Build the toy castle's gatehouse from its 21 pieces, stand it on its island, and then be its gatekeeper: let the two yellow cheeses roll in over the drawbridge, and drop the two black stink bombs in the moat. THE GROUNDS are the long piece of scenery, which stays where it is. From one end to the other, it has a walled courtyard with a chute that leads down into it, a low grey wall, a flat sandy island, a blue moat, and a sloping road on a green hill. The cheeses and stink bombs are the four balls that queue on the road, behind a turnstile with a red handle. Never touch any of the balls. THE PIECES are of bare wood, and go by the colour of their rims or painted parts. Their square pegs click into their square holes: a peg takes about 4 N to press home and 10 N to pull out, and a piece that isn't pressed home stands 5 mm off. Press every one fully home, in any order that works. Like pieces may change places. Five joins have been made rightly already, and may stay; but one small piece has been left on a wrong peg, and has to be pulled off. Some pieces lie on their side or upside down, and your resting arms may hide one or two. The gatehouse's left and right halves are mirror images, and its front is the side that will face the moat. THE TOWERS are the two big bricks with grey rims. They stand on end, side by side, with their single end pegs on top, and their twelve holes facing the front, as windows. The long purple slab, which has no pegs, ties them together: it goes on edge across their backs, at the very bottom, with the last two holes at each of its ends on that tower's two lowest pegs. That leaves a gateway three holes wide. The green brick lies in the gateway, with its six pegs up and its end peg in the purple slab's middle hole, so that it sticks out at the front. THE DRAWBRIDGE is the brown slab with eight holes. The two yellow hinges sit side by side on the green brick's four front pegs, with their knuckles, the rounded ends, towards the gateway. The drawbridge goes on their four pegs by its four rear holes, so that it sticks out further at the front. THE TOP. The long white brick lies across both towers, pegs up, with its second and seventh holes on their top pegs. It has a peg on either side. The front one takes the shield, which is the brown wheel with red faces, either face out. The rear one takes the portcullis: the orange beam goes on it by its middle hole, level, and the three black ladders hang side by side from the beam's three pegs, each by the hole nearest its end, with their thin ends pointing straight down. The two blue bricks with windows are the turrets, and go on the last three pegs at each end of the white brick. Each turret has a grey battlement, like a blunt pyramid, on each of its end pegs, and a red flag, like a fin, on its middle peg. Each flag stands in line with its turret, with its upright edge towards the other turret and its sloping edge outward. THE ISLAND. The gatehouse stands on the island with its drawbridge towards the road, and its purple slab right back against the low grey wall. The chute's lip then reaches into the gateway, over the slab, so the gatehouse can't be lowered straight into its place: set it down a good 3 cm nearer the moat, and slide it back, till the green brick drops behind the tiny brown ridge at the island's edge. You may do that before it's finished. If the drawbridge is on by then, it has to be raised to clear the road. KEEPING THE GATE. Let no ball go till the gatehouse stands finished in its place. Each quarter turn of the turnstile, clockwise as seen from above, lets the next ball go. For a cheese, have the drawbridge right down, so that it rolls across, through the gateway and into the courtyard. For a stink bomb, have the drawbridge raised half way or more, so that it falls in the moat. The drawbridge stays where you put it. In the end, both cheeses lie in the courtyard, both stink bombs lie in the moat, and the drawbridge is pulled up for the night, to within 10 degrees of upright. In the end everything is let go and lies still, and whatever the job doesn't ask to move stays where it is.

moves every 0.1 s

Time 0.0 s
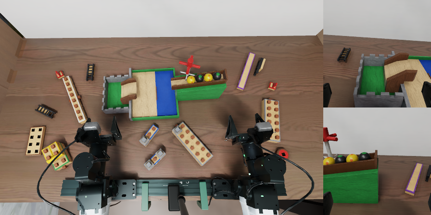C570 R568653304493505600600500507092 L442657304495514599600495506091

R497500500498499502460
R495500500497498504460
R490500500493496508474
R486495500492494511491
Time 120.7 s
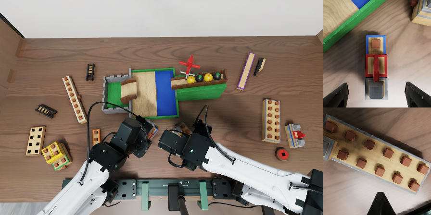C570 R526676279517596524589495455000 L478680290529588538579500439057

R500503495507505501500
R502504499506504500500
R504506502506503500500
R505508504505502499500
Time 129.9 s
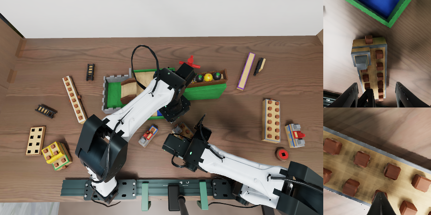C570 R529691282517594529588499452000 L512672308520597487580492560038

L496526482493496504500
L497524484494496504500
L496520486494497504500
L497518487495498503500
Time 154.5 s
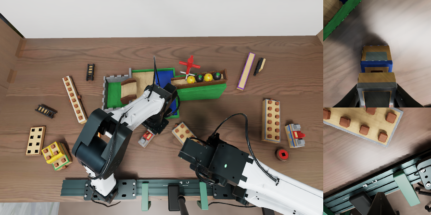C570 R533669261500600499588499452000 L485691300484597480579500439030

hold
L500500500
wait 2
L501501500
L501503500
L500504500499500501490
L500505499
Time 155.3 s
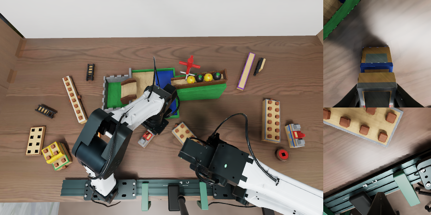C570 R533669261500600499588499452000 L485692300485597480579500439030

L500504499
L500504499
L500504499
L500504499
L500504499
L500504499
L500504500
L500503500
L500503500
L500502500
L500502500
L500508499
L499514498
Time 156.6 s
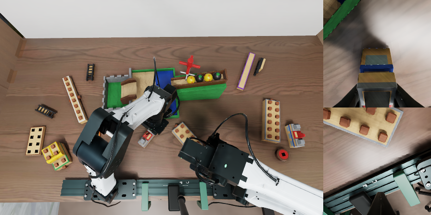C570 R533669261500600499588499452000 L485693300484597480579500439030

L499517498
L499518497
L498521497498500502490
L498523496497500502490
L498523496497500502490
L498523496497500502490
L498523496497500502490
L498523496497500502490
L498516497
L498509497499500501490
L499504497
L499500497
L499500498
L499501498
hold
L499501498
L499501498
L499501498
L499501498
L499501498
L499501498
L499501498
L499499498
L499498499
L500498499500500500528
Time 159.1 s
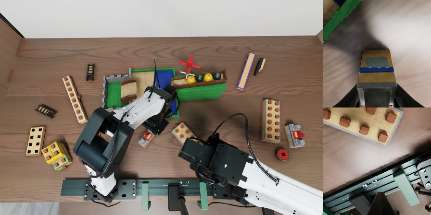C570 R533669261500600499588499452000 L485693300485597480579500439035

L500498499500500500528
L500498499500500500517
hold
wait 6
L501490501
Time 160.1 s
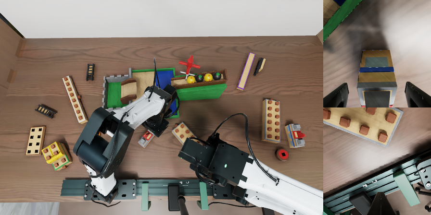C570 R533669261500600499588499452000 L485693299484597479579500439057

L503482503
L508468515501498496500
L515457528502496491500
L512461540505493488500
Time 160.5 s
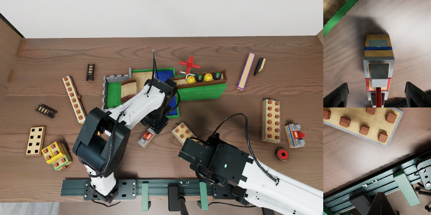C570 R533669261500600499588499452000 L485684302485596476581498441057

L507470545506492487500
L502477545506492487500
L503486533504495490500
L499491532504496491500
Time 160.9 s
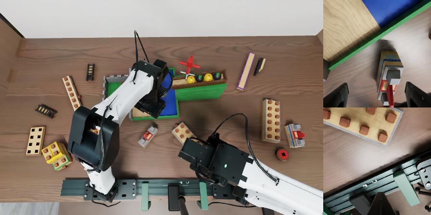C570 R533669261500600499588499452000 L484677314497598482586493449057

L496492536504495491500
L492490544506493491500
L494492535505496493500
L493494533506496493500
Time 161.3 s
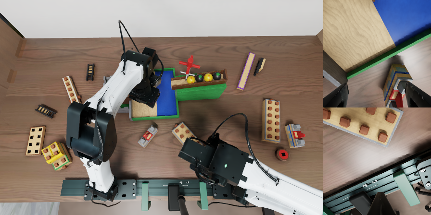C570 R533669261500600499588499452000 L480675324504599487590491457057

L490494536507496493500
L484493543508494492500
L489495537508496493500
L488496536508497494500
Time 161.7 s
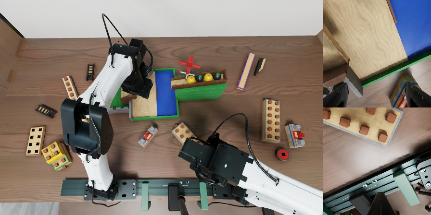C570 R533669261500600499588499452000 L475673333509599493592489463057

L486495537509497494500
L480495544511495494500
L484495535509496495500
L483496533508497496500
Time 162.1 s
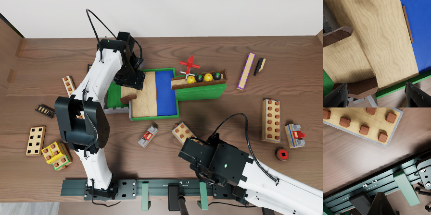C570 R533669261500600499588499452000 L468672343513599501594488469057

L481496535509497495500
L474496541511495495500
L479497532509497496500
L479497531509497497500
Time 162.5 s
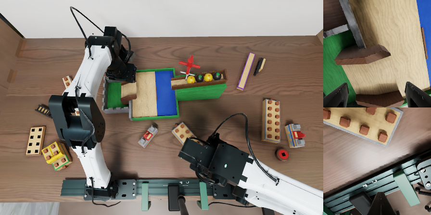C570 R533669261500600499588499452000 L460672351515598509596488475057

L477497532510497497500
L470497537511496497500
L476497529508498498500
L475498528509498499500
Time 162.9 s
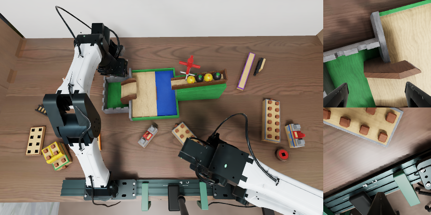C570 R533669261500600499588499452000 L451672359515597517597488481057

L473498530510498499500
L466498533511496499500
L472498526509497499500
L472500524509498500500
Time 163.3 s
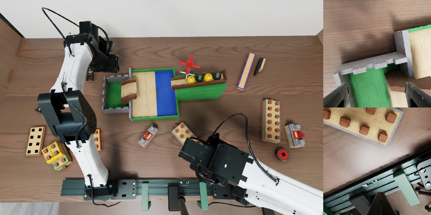C570 R533669261500600499588499452000 L441673365513596526599490486057

L471500526510498500500
L464501528510497500500
L470501522508497500500
L470502522508498501500
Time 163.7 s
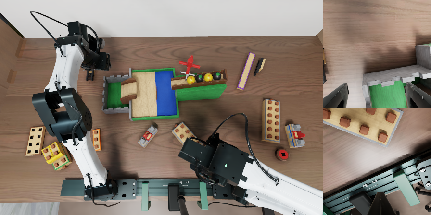C570 R533669261500600499588499452000 L431674370511594533599492492057

L468502523509498502500
L462505525510497502500
L468504519508498502500
L468507517508497502500
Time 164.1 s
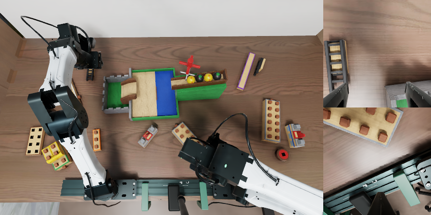C570 R533669261500600499588499452000 L420676375507591541600494497057

L468509518508498503500
L466514515507497503500
L473517509504498503500
L479520506502499503500
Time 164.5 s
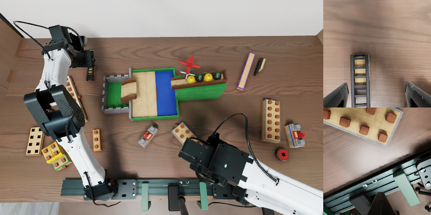C570 R533669261500600499588499452000 L411678380502587548600497502057

L485523503501500503500
L486526502500500503500
L486526499499499502500
L487522500
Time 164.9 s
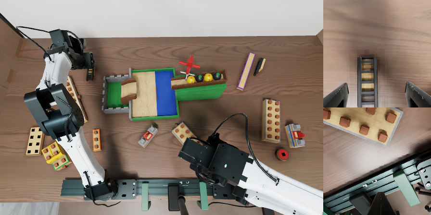C570 R533669261500600499588499452000 L408682380500587550600499503057

L490516500
L492516501500500502500
L494516502
L494518500
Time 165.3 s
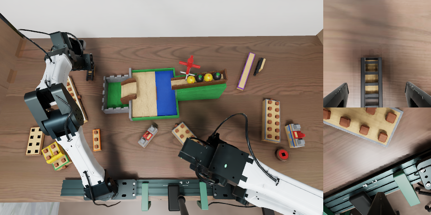C570 R533669261500600499588499452000 L407685381499586550600499504057

L494519501
L494518501
L495516500
L495513499
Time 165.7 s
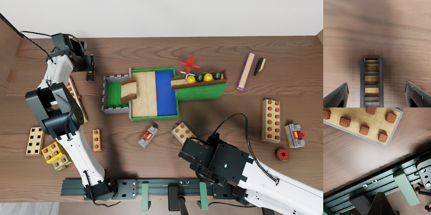C570 R533669261500600499588499452000 L406687381499587550600499504057

L495510500
L495510500
L494509501
L495509500
L495509501
L495509501
L495509501
L495509501
L494509501
L495509501
L495509501
L494509501
L494509501
L495509501
L495509501
L495509501
L495509501
L495509501
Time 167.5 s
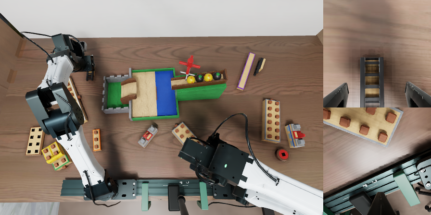C570 R533669261500600499588499452000 L406688381498587550600499504057

L495507500
L496505500
L496505500
L496505501
L496505501
L496513506
L496519510
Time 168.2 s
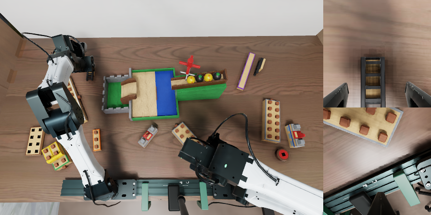C570 R533669261500600499588499452000 L406690381499587549600499504057

L495519511
L495512514
L495502517504500503500
L495499518505500503500
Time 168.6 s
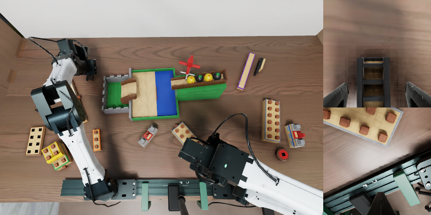C570 R533669261500600499588499452000 L405697381499588547600499504057

L496500516504501502500
L497502515503501502500
L498499514503501502500
L498499514503501502500
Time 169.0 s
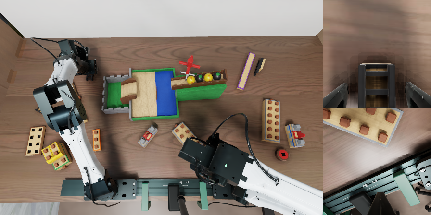C570 R533669261500600499588499452000 L405700383498588547600500505057

L497499514504501502500
L497500514504501501500
L498499512503500501500
L499496511503501501500
